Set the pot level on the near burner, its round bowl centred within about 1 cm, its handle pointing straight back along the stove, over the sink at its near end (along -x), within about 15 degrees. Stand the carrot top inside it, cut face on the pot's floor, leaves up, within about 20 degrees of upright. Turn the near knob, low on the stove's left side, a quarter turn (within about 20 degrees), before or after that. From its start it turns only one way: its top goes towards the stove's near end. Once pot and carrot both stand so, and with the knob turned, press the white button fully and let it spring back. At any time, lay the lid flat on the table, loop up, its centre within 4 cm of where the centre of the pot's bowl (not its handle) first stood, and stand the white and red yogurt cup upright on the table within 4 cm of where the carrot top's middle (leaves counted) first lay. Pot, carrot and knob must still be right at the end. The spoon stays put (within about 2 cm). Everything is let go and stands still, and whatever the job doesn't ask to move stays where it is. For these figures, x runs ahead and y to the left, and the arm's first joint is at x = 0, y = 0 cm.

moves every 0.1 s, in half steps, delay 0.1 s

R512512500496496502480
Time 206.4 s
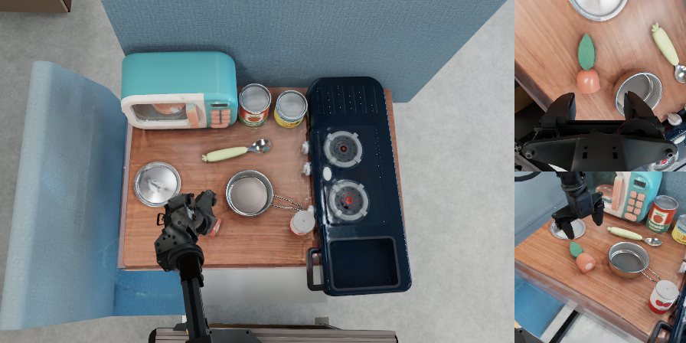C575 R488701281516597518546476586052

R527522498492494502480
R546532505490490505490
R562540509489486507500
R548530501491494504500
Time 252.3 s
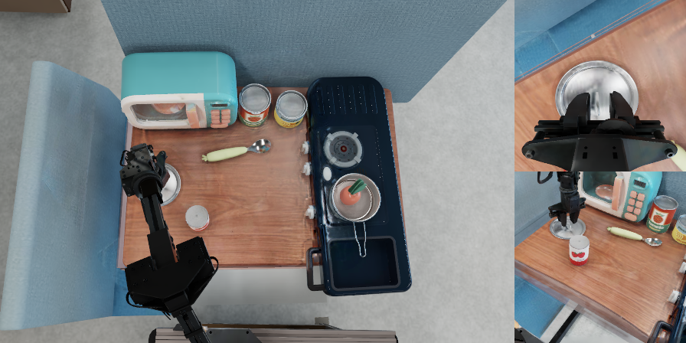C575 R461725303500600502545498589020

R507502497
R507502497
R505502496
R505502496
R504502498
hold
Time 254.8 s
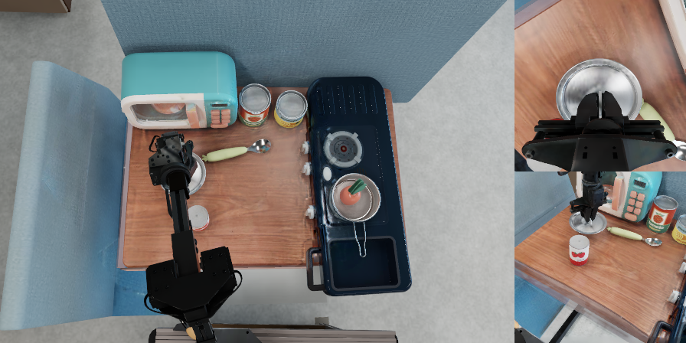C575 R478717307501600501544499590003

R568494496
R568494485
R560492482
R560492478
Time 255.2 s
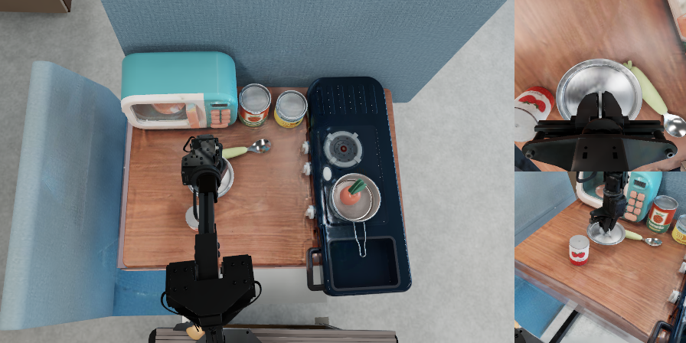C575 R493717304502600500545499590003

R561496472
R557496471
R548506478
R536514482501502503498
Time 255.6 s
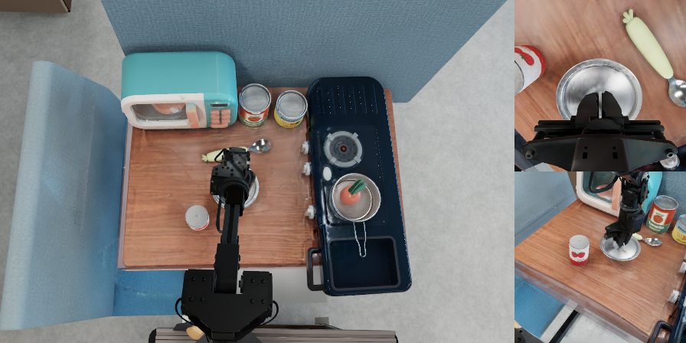C575 R505718299502600501545498589003

R527516486
R518512490
R508514495
R498518499
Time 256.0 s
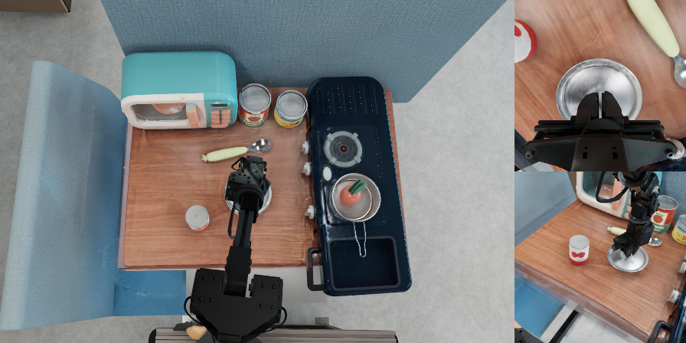C575 R509720297501600502546498589003

R497518498
R498516499
R497516501
R497516501
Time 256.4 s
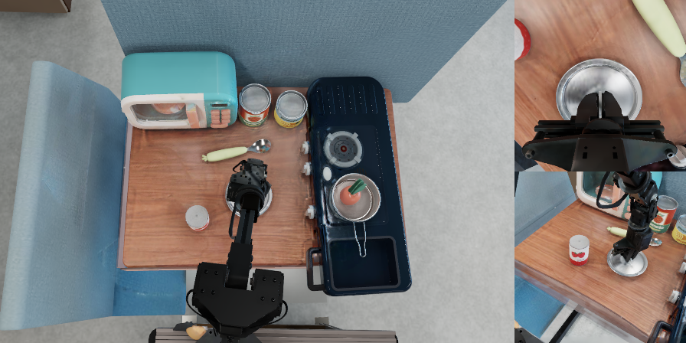C575 R510723297501600501545498589003

R497514501
R498510499
R498504499
hold
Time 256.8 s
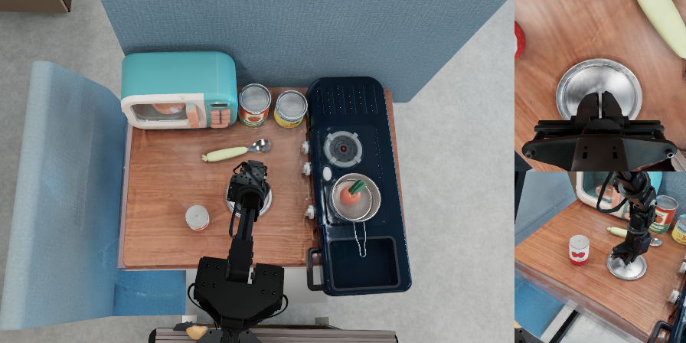C575 R510726297501600501545499589003

hold
R495500501
R495500501
hold
hold
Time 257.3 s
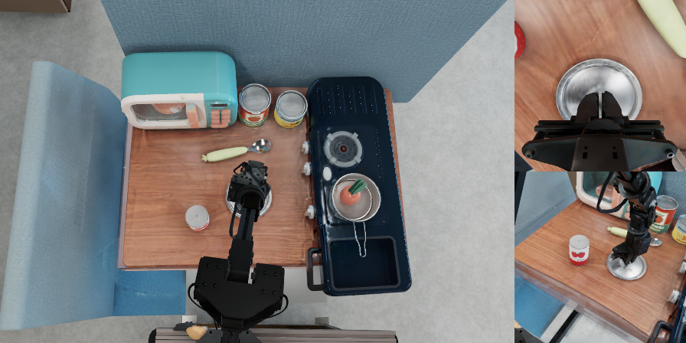C575 R510726297501600501546499589003

R497500501498500499540
R499500502498498499540
R500500500500498500531
R500500500500500500511
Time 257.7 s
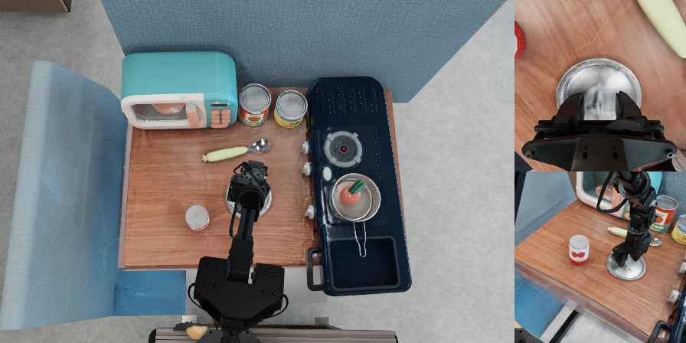C575 R510726297501600501546499589042

hold
hold
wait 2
R504476505501502498500
R506452509504502498500
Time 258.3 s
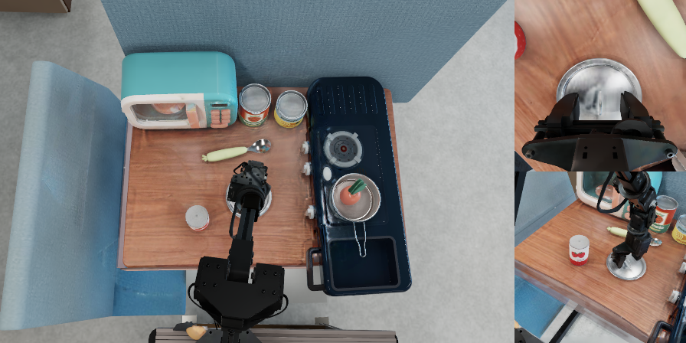C575 R510725296500600500546500589044

R516454505492492498500
R524462503483482497500
R536480503477480495500
R541490501474480493500
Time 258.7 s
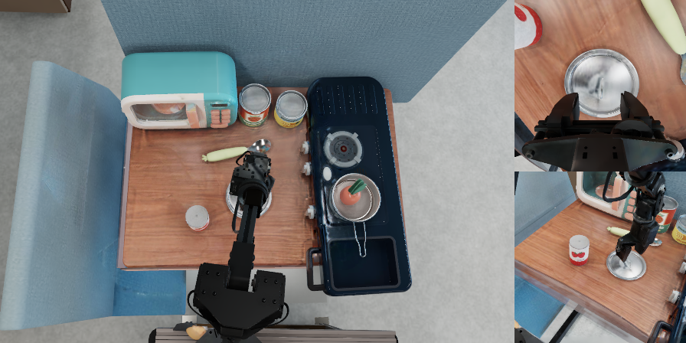C575 R513718296502599489536509593044

R540498499471480494500
R539498498471480494500
R539498500473480495500
R539498500473480495500
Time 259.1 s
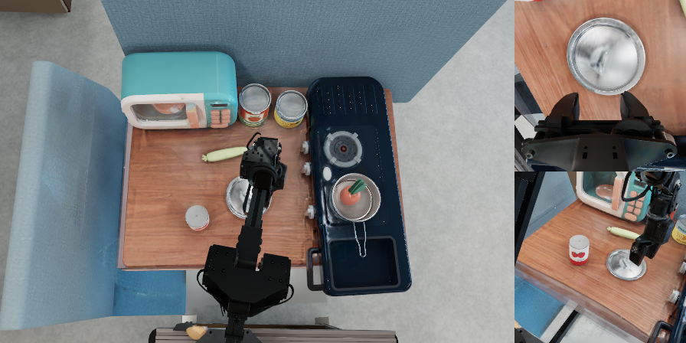C575 R520717296510595469521528593044

R540498499471480494500
R539498498471480494500
R538498499473480495500
R538498499472480497500
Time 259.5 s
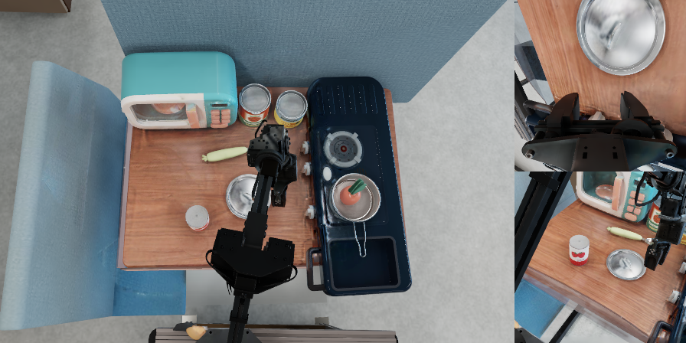C575 R527717295520585452508547588044

R539500498470480496500
R539500498473480495500
R524502498483488497500
R516506493492496498500
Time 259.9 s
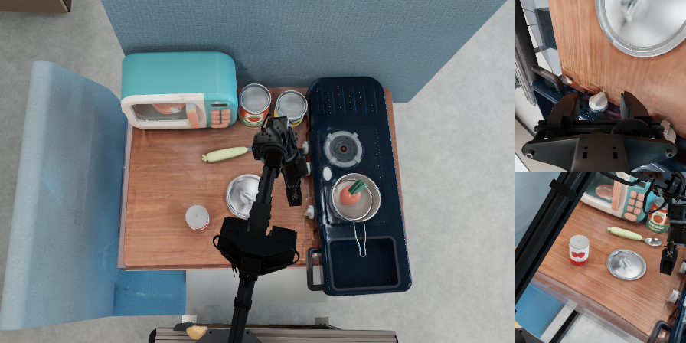C575 R534717295529575441498563578044

R513510489494496499500
R513512487
R514510488496498500500
R512510488
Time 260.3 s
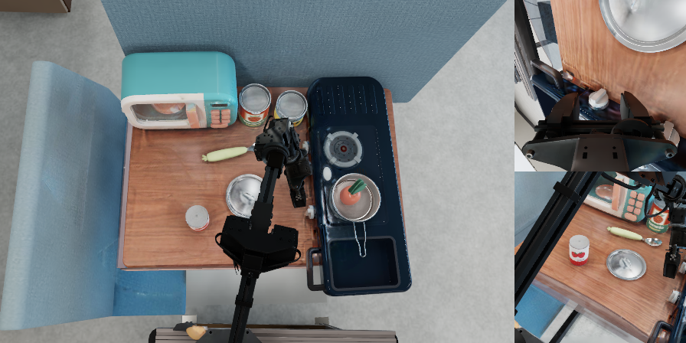C575 R535718294531573440497564576044

R512510488496498500500
R510510487494496499500
R511508490
R507506492
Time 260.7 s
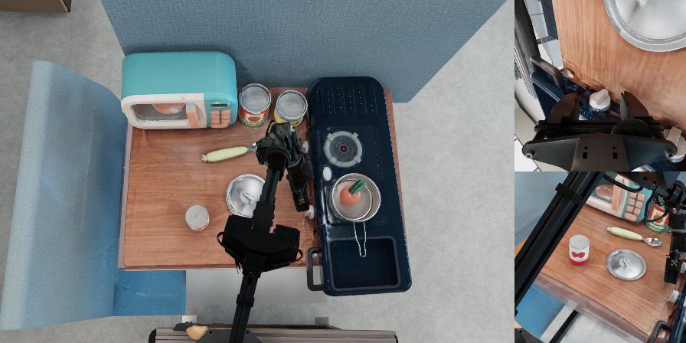C575 R537720292533572438496566575044

R505502496
R505500496
R504500498
R504500498
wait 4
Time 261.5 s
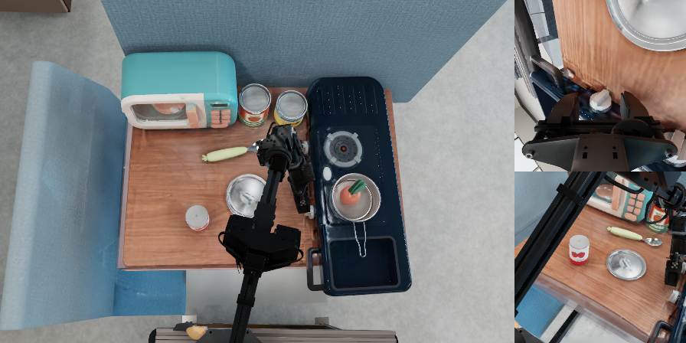C575 R537720291533571438496567574044

R504502498501500498491
R506502494504502498491
R506506490504504498495
R506508490
R505506491
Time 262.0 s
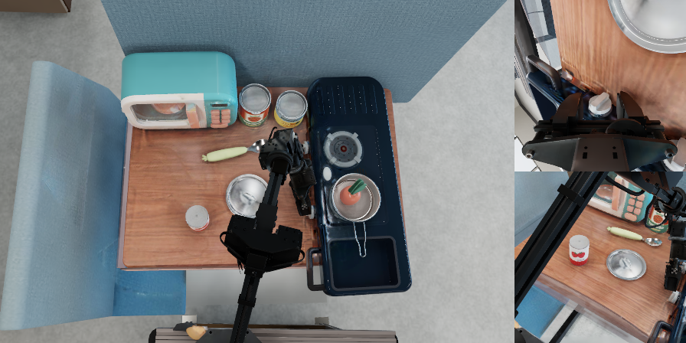C575 R538723289533571438495567574036

R504506493
R504506493
R504504493
hold
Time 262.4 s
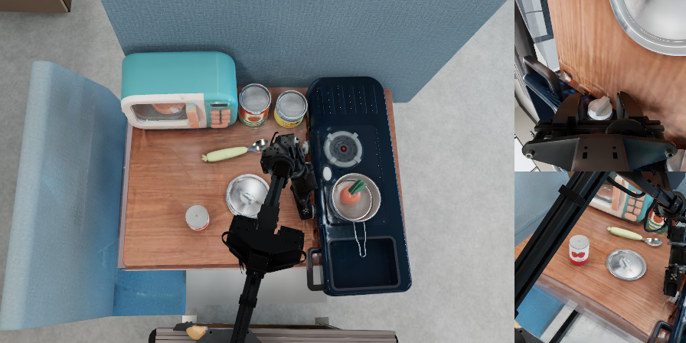C575 R539724288533571438495567574036

hold
hold
hold
R501498503501500498464
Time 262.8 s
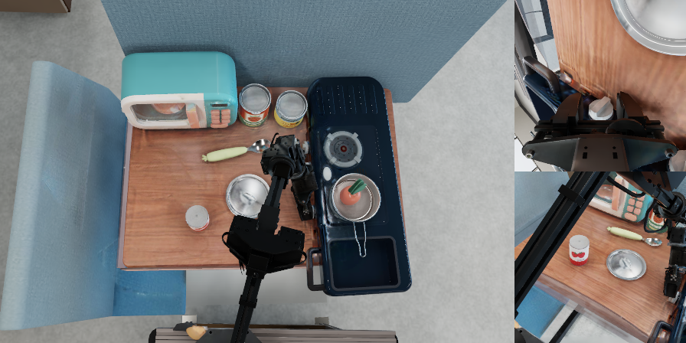C575 R539724288533571438496566575036

R499500502500500500464
R500498500500500500474
R500498500500500500474
R500498500500500500474
R498502499515500502490
R497504498530502504490
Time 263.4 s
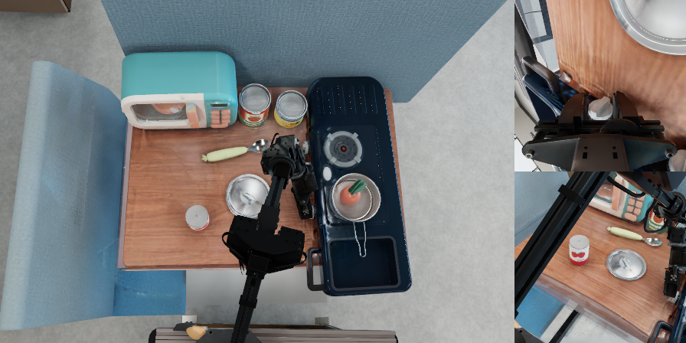C575 R539724288533574441496563577027

R498502499536502503490
R499500497536502503490
R499500497537502504490
R501500498536500503490
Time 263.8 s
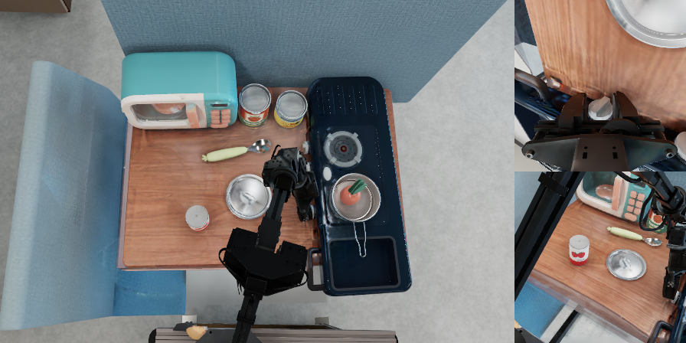C575 R539724288532587463495541591027

R501500498536500503490
R500500500536500503490
R501500498536502503490
R501500498536502503490
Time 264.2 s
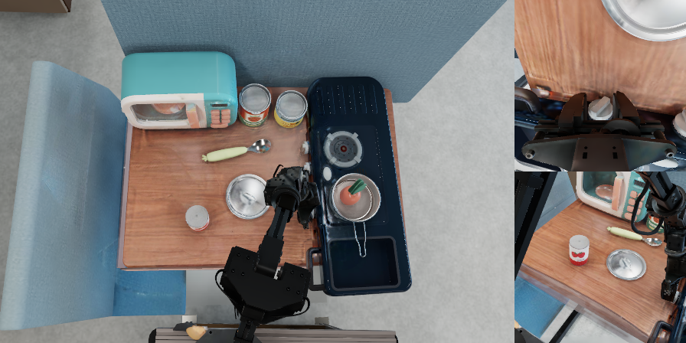C575 R539724288531594487494516599027

R500500500537500504490
R501500498537500504490
R501500498536502503490
R501500498536502503490
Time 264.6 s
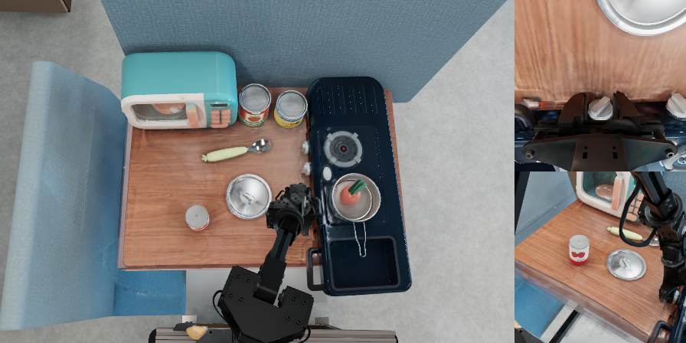C575 R539724288529595512494489599027

R501500498535500500490
R501500498535498500490
R500502500536500503490
R498502499535500505490
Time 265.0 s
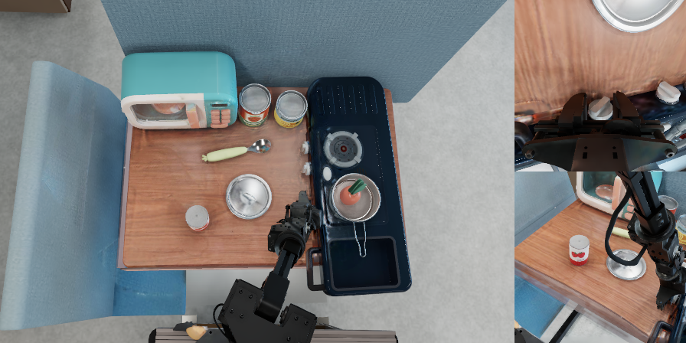C575 R539724288527589537495463593027

R499504497533500504490
R499508497533500504490
R497508498533500504490
R499504497534502502490
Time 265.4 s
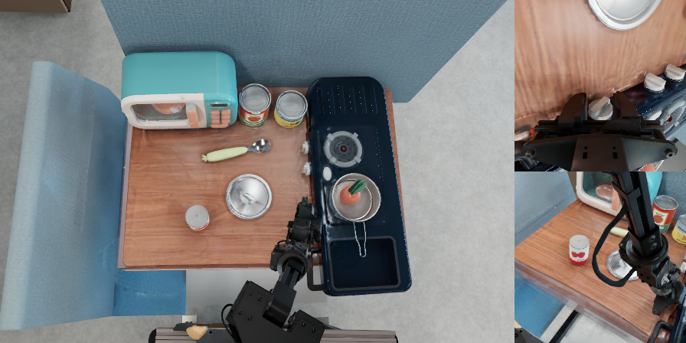C575 R539724288525576559496440580027

R499504497520500502490
R499504497
hold
hold
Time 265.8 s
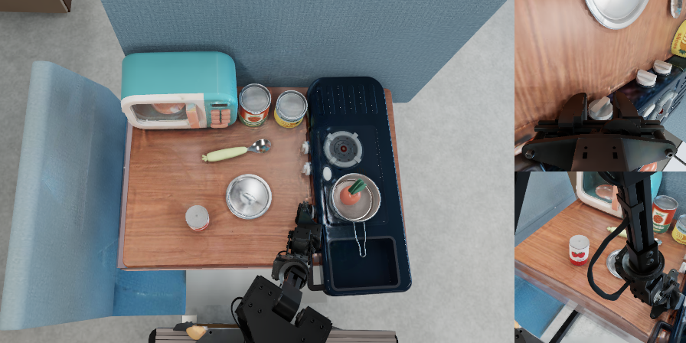C575 R539724288524571566496433574027

hold
R500502500500500500514
R500502500500500500510
R500502500500502500507
hold
